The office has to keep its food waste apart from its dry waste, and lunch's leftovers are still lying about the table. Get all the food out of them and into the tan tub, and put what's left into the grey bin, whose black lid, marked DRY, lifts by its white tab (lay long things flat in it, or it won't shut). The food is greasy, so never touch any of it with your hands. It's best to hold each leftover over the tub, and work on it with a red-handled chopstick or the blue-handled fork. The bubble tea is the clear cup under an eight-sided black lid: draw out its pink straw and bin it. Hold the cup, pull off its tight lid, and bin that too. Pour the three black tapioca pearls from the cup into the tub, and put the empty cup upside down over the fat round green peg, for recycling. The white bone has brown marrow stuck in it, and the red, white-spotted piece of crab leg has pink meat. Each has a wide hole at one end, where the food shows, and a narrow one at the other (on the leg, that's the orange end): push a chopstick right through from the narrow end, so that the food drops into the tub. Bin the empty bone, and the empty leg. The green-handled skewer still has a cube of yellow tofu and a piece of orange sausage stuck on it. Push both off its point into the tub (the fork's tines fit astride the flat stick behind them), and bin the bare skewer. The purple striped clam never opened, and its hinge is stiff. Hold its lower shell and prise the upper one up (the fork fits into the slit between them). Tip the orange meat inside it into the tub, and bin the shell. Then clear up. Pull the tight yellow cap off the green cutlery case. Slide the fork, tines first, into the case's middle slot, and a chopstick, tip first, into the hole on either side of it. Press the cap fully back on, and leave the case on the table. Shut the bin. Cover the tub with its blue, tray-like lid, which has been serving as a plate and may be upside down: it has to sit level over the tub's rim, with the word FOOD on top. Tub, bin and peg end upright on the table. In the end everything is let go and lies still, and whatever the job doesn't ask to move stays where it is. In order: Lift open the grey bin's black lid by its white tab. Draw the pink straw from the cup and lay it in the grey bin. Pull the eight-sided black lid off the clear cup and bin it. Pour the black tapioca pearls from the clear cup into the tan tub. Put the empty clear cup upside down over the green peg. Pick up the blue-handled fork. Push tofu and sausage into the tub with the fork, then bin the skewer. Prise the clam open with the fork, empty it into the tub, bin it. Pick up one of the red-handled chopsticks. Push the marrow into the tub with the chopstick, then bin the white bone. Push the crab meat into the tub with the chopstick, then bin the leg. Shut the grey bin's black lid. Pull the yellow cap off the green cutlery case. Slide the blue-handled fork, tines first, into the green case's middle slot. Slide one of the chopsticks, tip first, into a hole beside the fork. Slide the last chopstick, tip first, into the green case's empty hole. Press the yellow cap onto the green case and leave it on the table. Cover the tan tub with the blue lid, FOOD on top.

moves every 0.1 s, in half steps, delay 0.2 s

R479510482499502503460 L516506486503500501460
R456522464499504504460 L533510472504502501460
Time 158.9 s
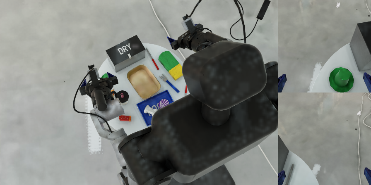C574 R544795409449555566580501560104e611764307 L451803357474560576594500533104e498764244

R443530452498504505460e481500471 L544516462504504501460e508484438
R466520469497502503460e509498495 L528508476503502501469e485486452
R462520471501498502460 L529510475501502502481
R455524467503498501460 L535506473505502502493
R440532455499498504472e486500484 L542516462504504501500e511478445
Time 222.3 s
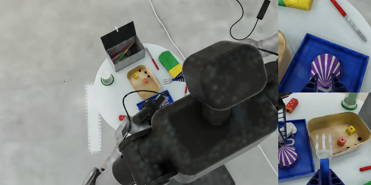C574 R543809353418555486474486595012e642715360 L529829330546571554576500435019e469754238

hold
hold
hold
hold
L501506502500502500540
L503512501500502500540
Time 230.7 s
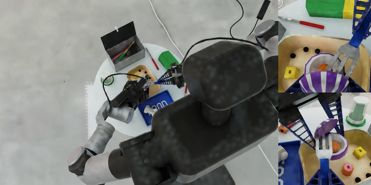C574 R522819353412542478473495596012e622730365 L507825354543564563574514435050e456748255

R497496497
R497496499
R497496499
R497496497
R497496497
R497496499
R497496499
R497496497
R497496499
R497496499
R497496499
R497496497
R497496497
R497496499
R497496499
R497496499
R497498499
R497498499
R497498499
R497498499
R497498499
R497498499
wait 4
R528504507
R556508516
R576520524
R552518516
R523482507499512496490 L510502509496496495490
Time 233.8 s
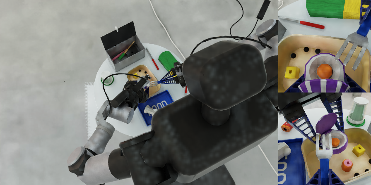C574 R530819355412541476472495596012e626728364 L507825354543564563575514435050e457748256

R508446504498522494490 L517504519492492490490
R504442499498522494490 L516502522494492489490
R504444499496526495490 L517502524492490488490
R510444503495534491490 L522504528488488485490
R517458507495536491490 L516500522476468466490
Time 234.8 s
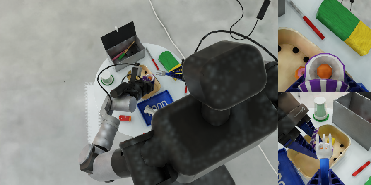C574 R535803360415549517519499598012e650737329 L513825360545564562587453485050e466755259

R526558514495538493490 L497502499456438439490
R522568509495538491490 L496502501456438441490
R515576499494538494490 L497504499457438443490e549520487
R511580496494536494490 L497502499459440442490e549518489
R510556492494522496490 L497502499476464466490
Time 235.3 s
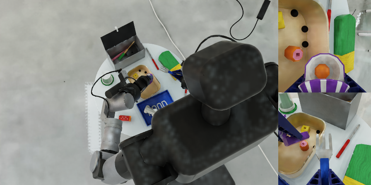C574 R539816364427553543551500586012e640750300 L513825361545565562539424551050e475760256

R506554492496520495490 L497502499479468469490
R503562490498522494490 L502500499472460461490
R500566483494520496490e436510455 L499502498472462463490
R505556490497514497490 L497500499476464466490
R503546490497510497490 L499502498476466466490e504500494
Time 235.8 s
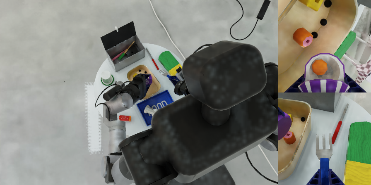C574 R538830363438556556567501574012e623755284 L513825361545564562490435575050e483763254

R505540490497508497490 L499502498479472471490e496498495
R504532492499506498490 L499502498484478478490
R506526494 L502500499488484485490
R507520495 L501500497488482483490
R506518498 L500498500486478479490e496498495
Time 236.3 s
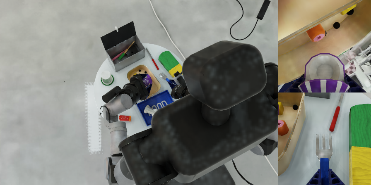C574 R538838361442556559572501570012e615756281 L513826360545565562457455578050e485763254

R503518497 L500500500484478478490e490498497
R503518497 L504500499484480478490
R504518499 L504500499484478478490
R506516498 L501502497488484485490
R505510496 L500500500495494493490e489498498
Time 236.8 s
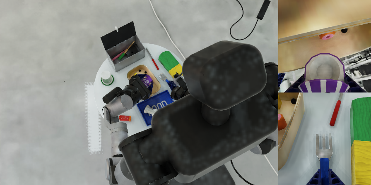C574 R538841361442556559572500570012e614757282 L513826360545564562434477572050e486763253

R503506497 Le485496499
R504504499
R506504498
R506506498
R506506498
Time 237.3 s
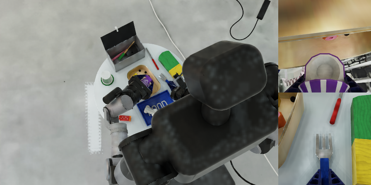C574 R538842361442556559572500570012e613757282 L513826360545564562432480570050e485763253

R506506498
R506504498
R506504498
R503504497
R503504497
R505506496
R505506496
R503504497
R504502499
R504504499
R503504497
R503504497
R503504497
R503504497
R503504497
R503504497
R503504497
R503504497
R504504499
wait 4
R500500500499502498514
R500500500499502498511
R497498499500500500508
hold
hold
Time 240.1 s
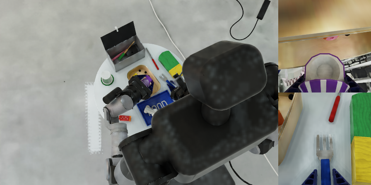C574 R538842361443557559572500569022e613757282 L513826360545564562432480570050e484763253

hold
R499490498 L500500500521530531490
R501484497 L500500500544560559490
R503482497 L501498502548570566490
R503482497 L502500499546568566490
R500482500 L501498502548568566490
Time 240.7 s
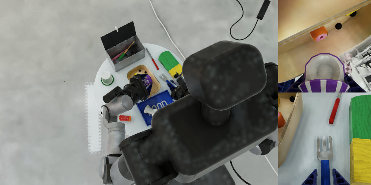C574 R539840361443557559572500569022e614757281 L513826360545564562472444578050e479761254

R499484503498502501500 L503498501549570568490
R499490503e504500501 L501498502528540539490e482492508
R494490506497504499500 L504498501528540537490
R494494506e499502504 L503498501520530527490e487494505
R489488512500502500500 L501498502528540537490
